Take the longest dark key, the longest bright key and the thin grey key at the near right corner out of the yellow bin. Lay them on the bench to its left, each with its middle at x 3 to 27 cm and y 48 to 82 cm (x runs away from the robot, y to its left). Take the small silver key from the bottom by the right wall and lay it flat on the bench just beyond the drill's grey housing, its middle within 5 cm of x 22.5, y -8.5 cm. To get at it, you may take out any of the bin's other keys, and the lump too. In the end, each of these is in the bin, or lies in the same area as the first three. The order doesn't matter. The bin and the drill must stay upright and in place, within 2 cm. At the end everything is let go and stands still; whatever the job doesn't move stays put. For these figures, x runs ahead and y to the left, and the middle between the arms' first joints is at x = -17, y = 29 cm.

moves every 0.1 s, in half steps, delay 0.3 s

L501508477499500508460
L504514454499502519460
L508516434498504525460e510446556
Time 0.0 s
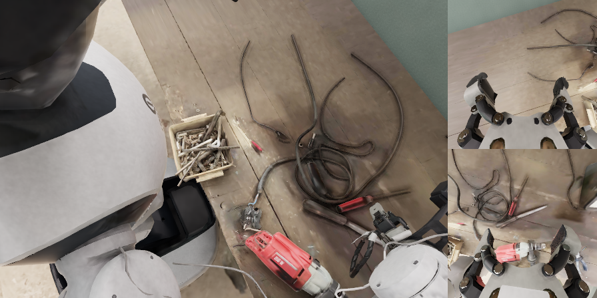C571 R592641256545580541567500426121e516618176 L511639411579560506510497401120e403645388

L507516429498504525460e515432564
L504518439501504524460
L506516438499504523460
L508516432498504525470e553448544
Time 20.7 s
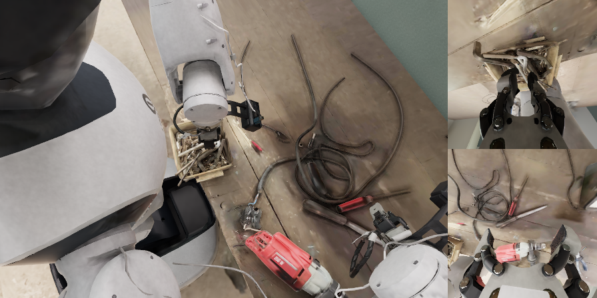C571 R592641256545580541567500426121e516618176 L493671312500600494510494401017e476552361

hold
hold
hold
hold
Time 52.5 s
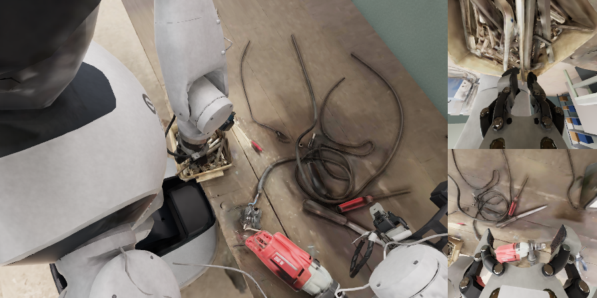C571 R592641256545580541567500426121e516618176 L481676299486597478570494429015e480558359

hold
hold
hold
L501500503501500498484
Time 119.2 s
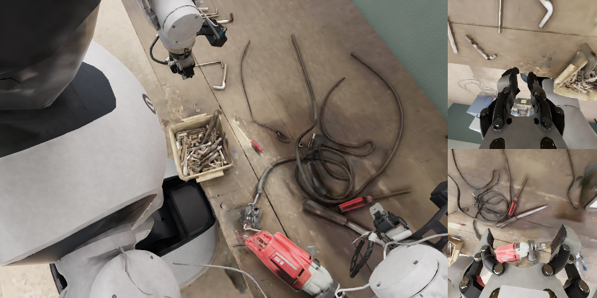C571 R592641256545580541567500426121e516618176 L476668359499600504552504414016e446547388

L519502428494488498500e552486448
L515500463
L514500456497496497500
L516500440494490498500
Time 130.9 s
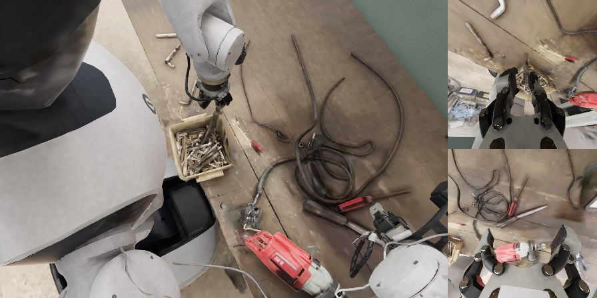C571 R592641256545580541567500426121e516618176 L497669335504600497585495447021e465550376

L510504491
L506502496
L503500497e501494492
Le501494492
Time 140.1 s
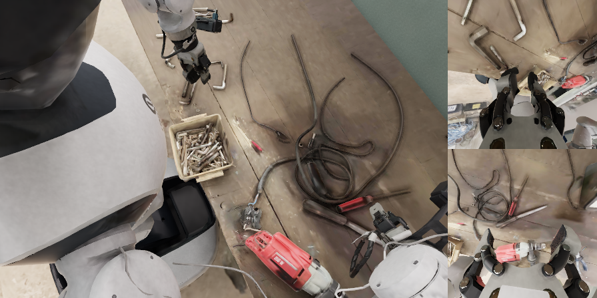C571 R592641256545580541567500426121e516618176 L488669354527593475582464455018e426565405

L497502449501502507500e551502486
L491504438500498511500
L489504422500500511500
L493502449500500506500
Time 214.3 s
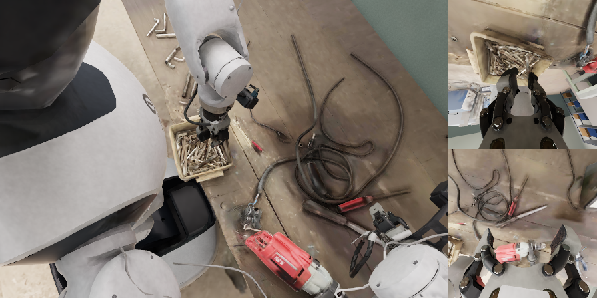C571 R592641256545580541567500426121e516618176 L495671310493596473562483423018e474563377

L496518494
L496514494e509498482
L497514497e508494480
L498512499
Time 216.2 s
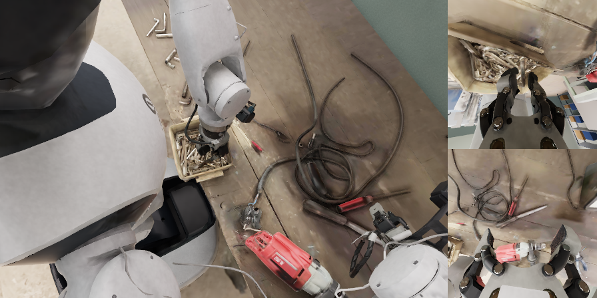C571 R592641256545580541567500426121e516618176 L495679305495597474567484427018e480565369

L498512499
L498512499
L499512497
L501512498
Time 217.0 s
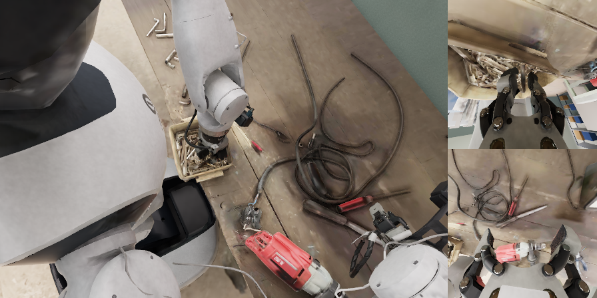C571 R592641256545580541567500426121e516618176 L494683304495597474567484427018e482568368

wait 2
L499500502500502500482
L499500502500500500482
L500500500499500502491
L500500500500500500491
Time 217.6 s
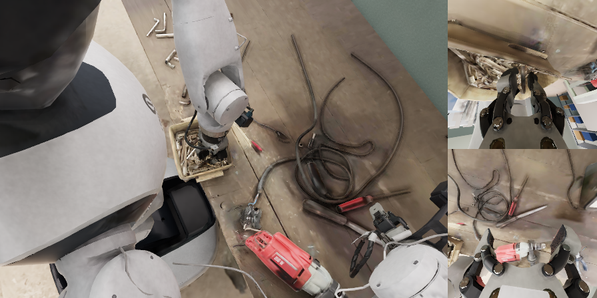C571 R592641256545580541567500426121e516618176 L494684304495597474566484427009e482568367

L500500500500500500491
hold
hold
hold
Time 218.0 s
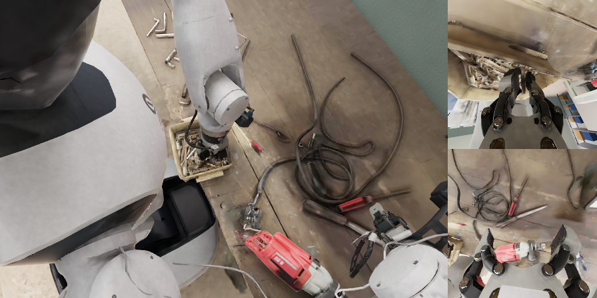C571 R592641256545580541567500426121e516618176 L494684304495597474567484427009e482568368

hold
L500474500
L500448500
L503426499
L501420503
L492442529504504500491
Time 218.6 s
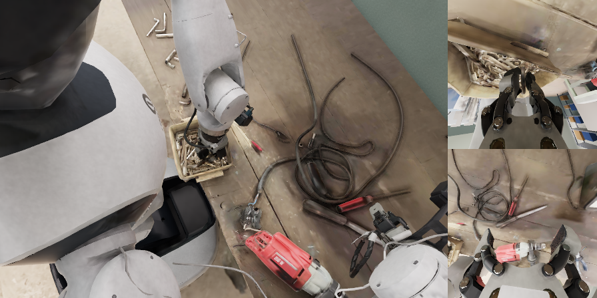C571 R592641256545580541567500426121e516618176 L494679305494597475567485427009e480565369

L484466554508506501491
L480480559510506502491
L479488561510506502491
L478496564510506502491e472470504
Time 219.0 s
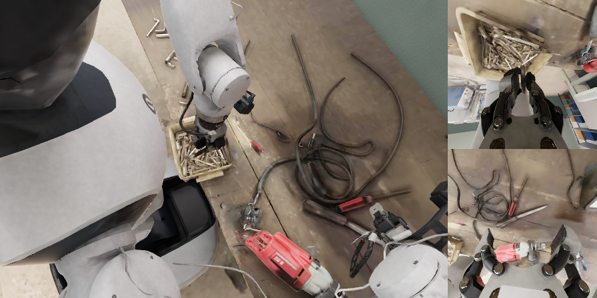C571 R592641256545580541567500426121e516618176 L492668309493597477565487426009e474557371

L476500570512504503491e473466498
L485498546508502501491
L484498545507504503491
L480500559510506502491e478476495
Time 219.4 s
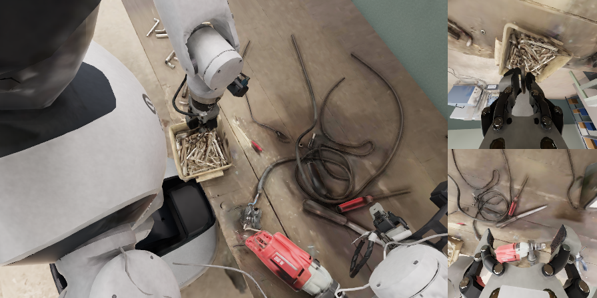C571 R592641256545580541567500426121e516618176 L487667323490598485562495421009e467552375

L476500570512506503491e476470490
L485498548510504502491
L484498545507502503491
L478498558509506504491
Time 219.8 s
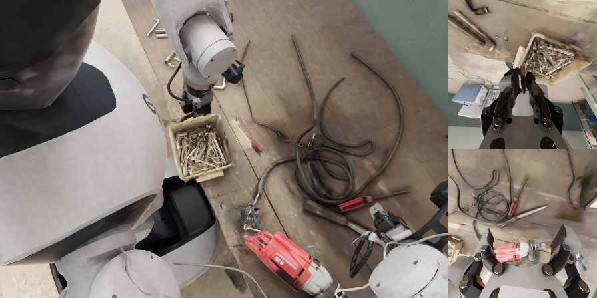C571 R592641256545580541567500426121e516618176 L483667334487599492558501419009e463548375

L474500569512506503491e479476489
L484500543508502501491e488474476
L483498547508504501491
L479498561509506504491
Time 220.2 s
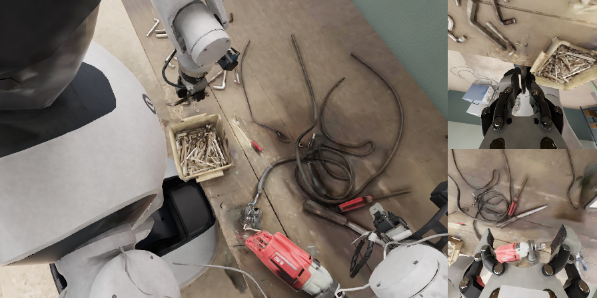C571 R592641256545580541567500426121e516618176 L480666343485599498556506417009e460545375

L474498569511504505491
L484500543508502501491
L483500543507504503491e493486486
L480498559510506502491e491486485
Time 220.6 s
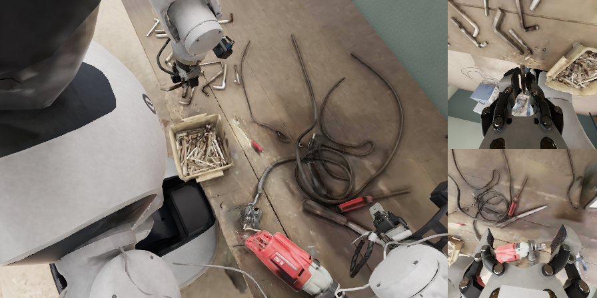C571 R592641256545580541567500426121e516618176 L476666356483598506552514416009e457541373

L475498572512506503491
L482498544507502503491
L483500543507502503491
L478500558510506502491
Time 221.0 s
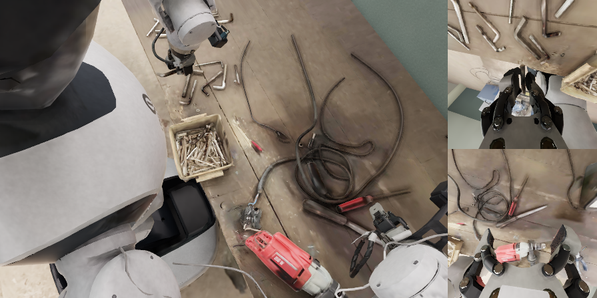C571 R592641256545580541567500426121e516618176 L472666365482598512549520415009e455540372

L472498568512506503491
L483498543506502502491
L483500543506502502491
L480500559510506502491
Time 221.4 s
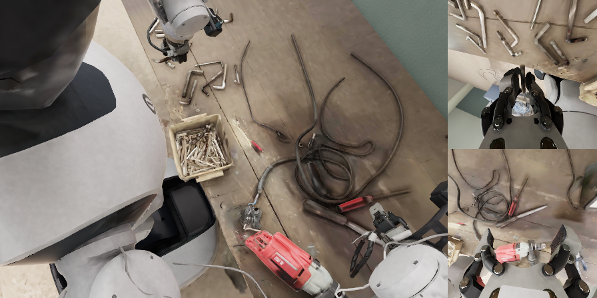C571 R592641256545580541567500426121e516618176 L468666377481596521544527415009e453539372

L474498569512506503491
L483498543507502503491
L484508543507502503491e499510517
L483516558510506502491e504518523
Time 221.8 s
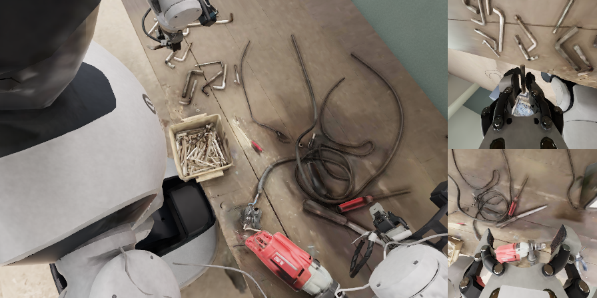C571 R592641256545580541567500426121e516618176 L464666386480594526541532415009e453539373

L473520565509504504491
L479540545507504503491
L489556528
L488556513
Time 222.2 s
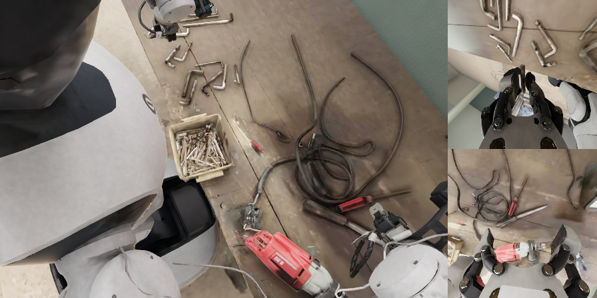C571 R592641256545580541567500426121e516618176 L460669398479592533537539416009e454542376

L493542512501500503491
L495534507
L500530500
L502526496
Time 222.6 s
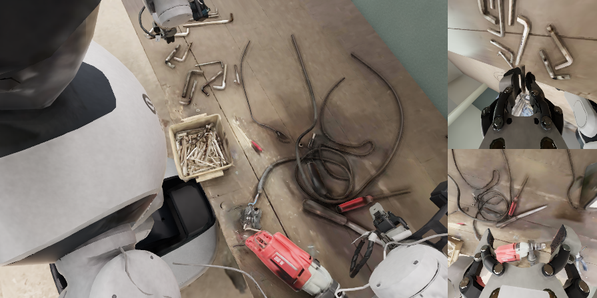C571 R592641256545580541567500426121e516618176 L458678403478591536536541416009e459549381

L503520499
L503516499
L503514499
L503514499
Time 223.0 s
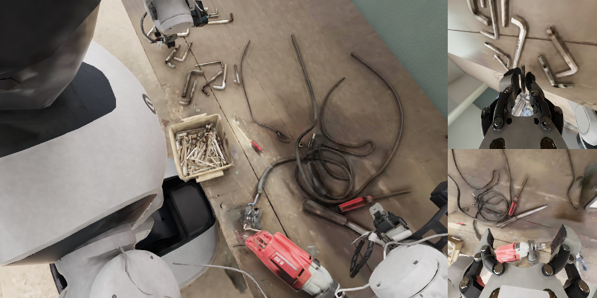C571 R592641256545580541567500426121e516618176 L458683403478591536536542416009e462554383

L503512499
L503512499
L503510499
L503506499
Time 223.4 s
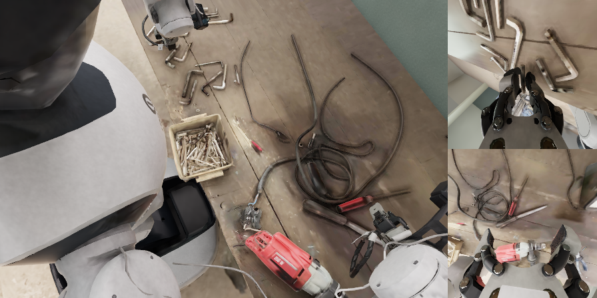C571 R592641256545580541567500426121e516618176 L458686403478591536536542416009e463556384

hold
hold
hold
hold
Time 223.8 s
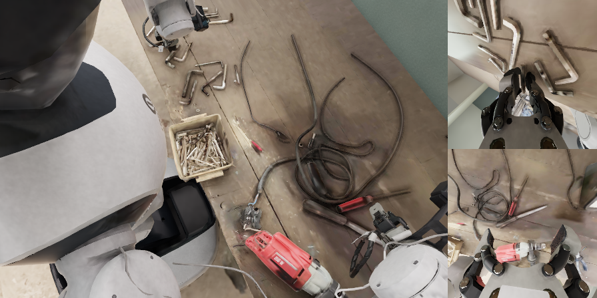C571 R592641256545580541567500426121e516618176 L458687403478591536536542416009e463558385

hold
hold
L500500500500500500514
L500500500500500500507
L500500500500500500505
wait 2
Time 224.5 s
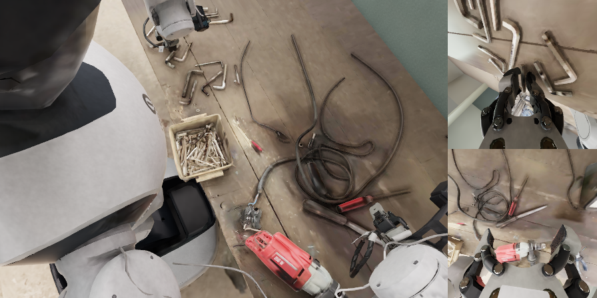C571 R592641256545580541567500426121e516618176 L458687403478591536536542416014e463558385

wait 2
L500470500
L500442500
L506412490501500498500
L509398478500496496500
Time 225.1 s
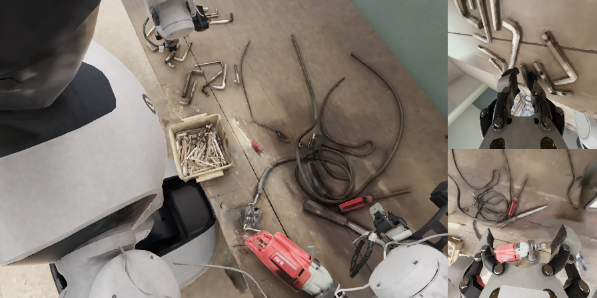C571 R592641256545580541567500426121e516618176 L458686403478591535536541416016e461554383

L520430456497494492500
L526466442495492491500
L527486429492492493500
L518492456493494495500e491496501
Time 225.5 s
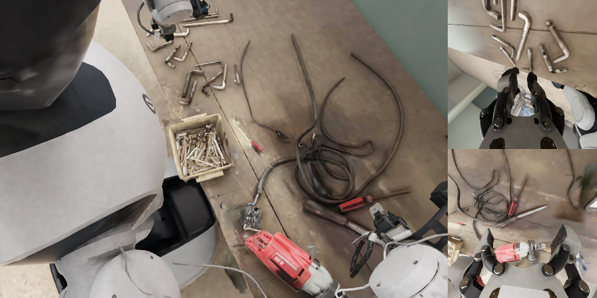C571 R592641256545580541567500426121e516618176 L460669398479592534540540417016e455543378

L518498456493496495500
L522500442494492493500
L527502429492492493500
L518502451493496495500
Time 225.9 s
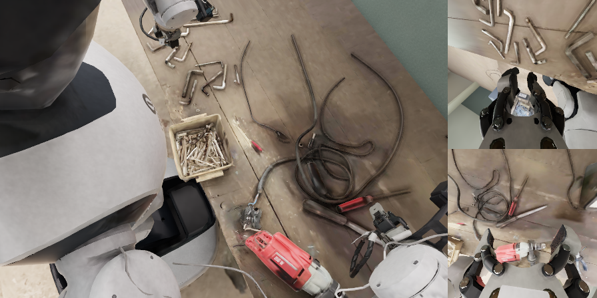C571 R592641256545580541567500426121e516618176 L464668387481594528546534418016e452540376

L518502451493496495500e519494475
L521502439493490495500e524494467
L525500433494492493500
L518500456495496496500
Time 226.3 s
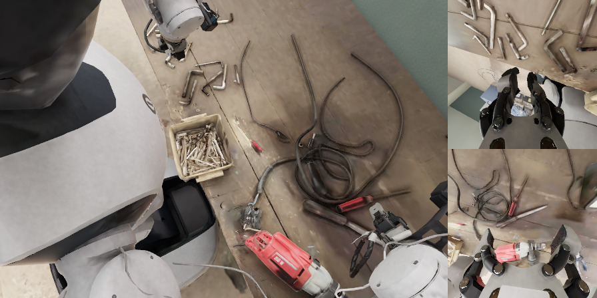C571 R592641256545580541567500426121e516618176 L468668375484596522553528420016e453541376

L516502455495496496500
L520502441494492493500e522496468
L526502431492492493500e526494459
L519500458497496497500
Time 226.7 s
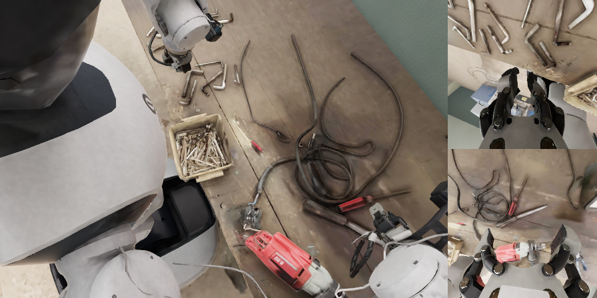C571 R592641256545580541567500426121e516618176 L472668365486597518559523422016e457540371

L520500456496496494500
L522502442494492493500
L524502430492492493500
L517502453495496496500
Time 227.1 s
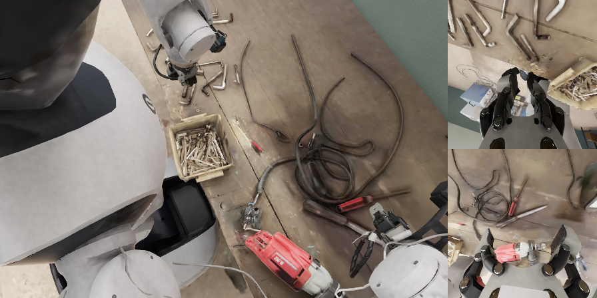C571 R592641256545580541567500426121e516618176 L476668354489599513564517425016e460540367

L517500453495496496500
L522502440494492493500
L528502432492492493500
L518502456495496496500
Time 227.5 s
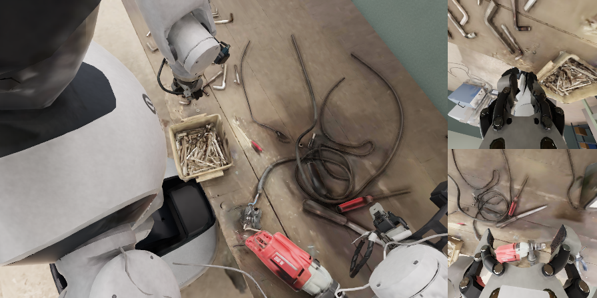C571 R592641256545580541567500426121e516618176 L479669342492599508569511428016e463541363

L519504454496496494500
L518508445494492493500
L518508447493494495500
L515508459495496496500
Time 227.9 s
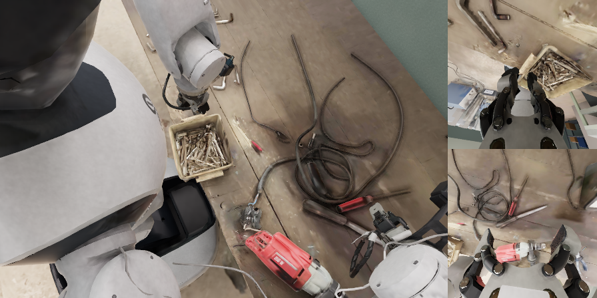C571 R592641256545580541567500426121e516618176 L484669331496600504573505432016e467542359

L510504476
L503514488
L503522493
L500524494500498500500
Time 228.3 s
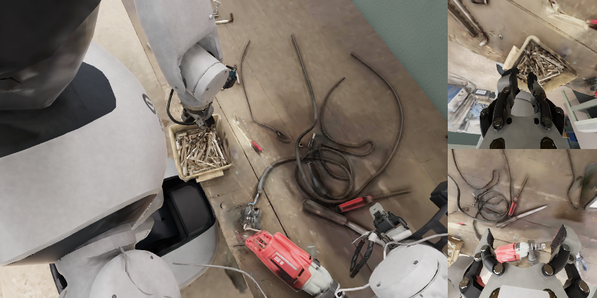C571 R592641256545580541567500426121e516618176 L487670323499600500576501435016e470543355

L500518496
L499516497
L501514498
L500512500
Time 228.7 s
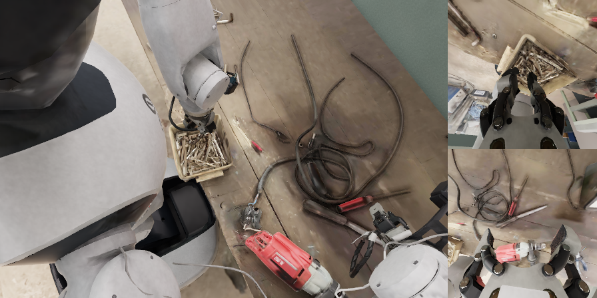C571 R592641256545580541567500426121e516618176 L487674321500600500576500435016e473546353

L500512500e508512506
L501512498498500499500e508512506
L500508496
L500504500
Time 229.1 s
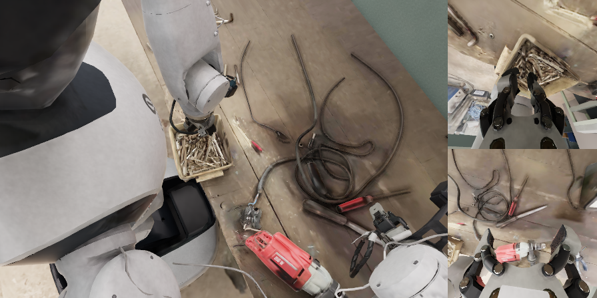C571 R592641256545580541567500426121e516618176 L487676321500600500576500435016e474547353

hold
hold
hold
hold
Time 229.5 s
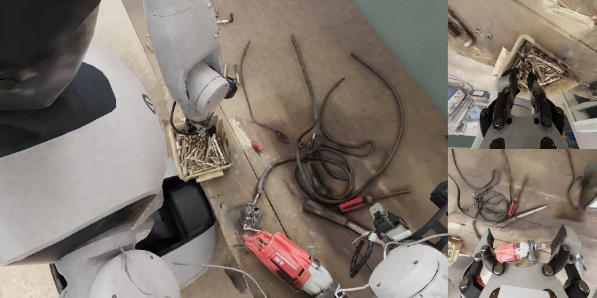C571 R592641256545580541567500426121e516618176 L487678321500600499576499436016e475549353

L499506502
L499510502
L497510501
L499510502
L499512502
L501512503
L499510502
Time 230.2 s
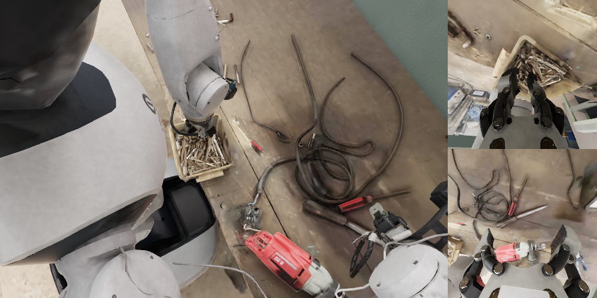C571 R592641256545580541567500426121e516618176 L487679321500600499576499435016e476550353

L499510502
L499510502
L501510503
L501510503e508514512
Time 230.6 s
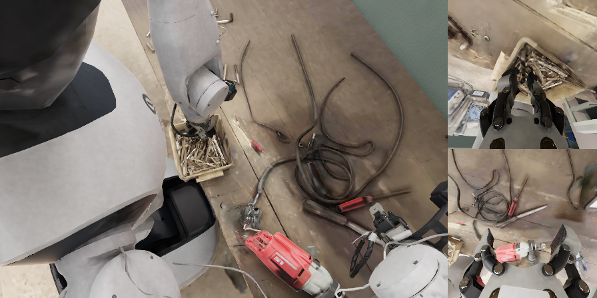C571 R592641256545580541567500426121e516618176 L487682321500600499576499436016e478552353

L499512502e508516512
L499510497
L501504498
hold
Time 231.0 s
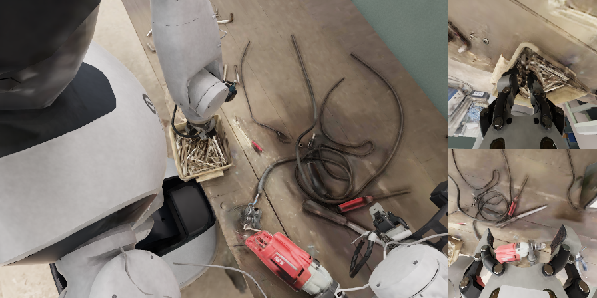C571 R592641256545580541567500426121e516618176 L487684321500600499576499435016e479553354

hold
hold
L500500500500500500484
L500500500500500500484
L500500500500500500493
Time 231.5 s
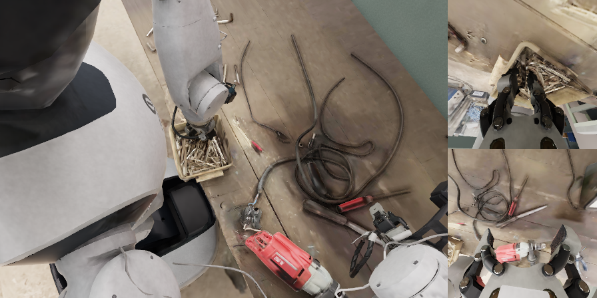C571 R592641256545580541567500426121e516618176 L487684321500600499576499436016e479555354

L500500500500500500493
L500500500500500500492
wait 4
L500476500
L500450500
L499432508
L498426514501498498492
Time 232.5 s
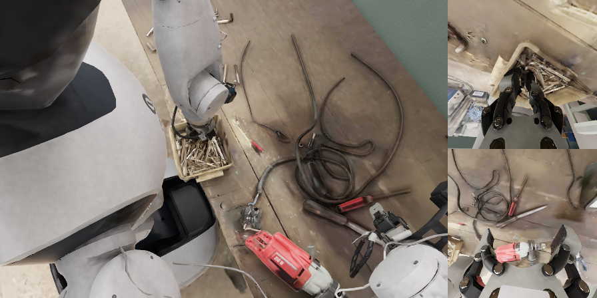C571 R592641256545580541567500426121e516618176 L487683321500600499576500435008e477552355

L492450540499496497492
L486476559499494497492e456482560
L479492567500490500492
L479496567498492499492
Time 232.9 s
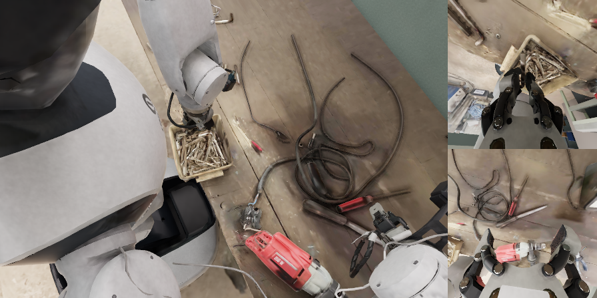C571 R592641256545580541567500426121e516618176 L486671325501600499577499436008e469545360

L480498570498492499493
L479500571498490499492
L480500570498492499493
L478498569498490499492
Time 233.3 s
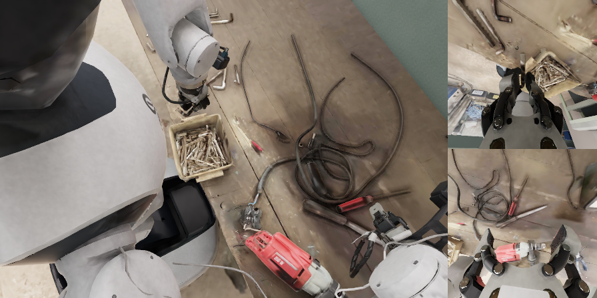C571 R592641256545580541567500426121e516618176 L483670339502600499580498440008e461543371

L478498569498490499492
L477498571498492499492e441506549
L479500571498490499492e440508547
L480500570498490499492
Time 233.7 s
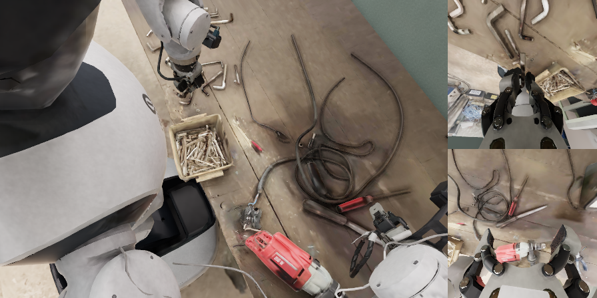C571 R592641256545580541567500426121e516618176 L479670353503600498583496444008e451543380

L480506570501490498492
L480510570499490497493
L482512564498492499492
L488534551498492499492
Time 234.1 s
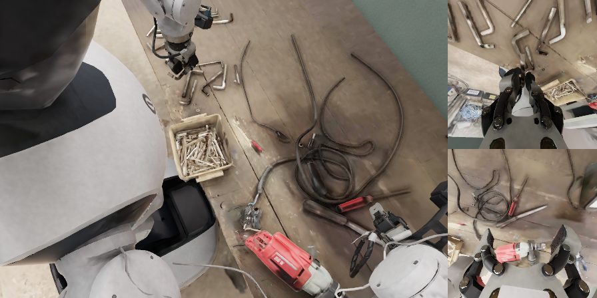C571 R592641256545580541567500426121e516618176 L475670367504600498585495448008e441544387

L492548531e508538533
L487550521
L492538514
L497532507
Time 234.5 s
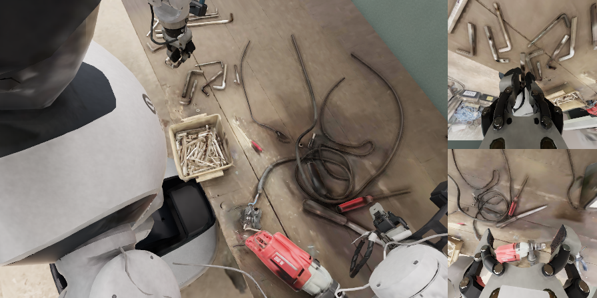C571 R592641256545580541567500426121e516618176 L473676378505600497587494451008e438548392

L497528501
L499524497
L501520498
L501516498
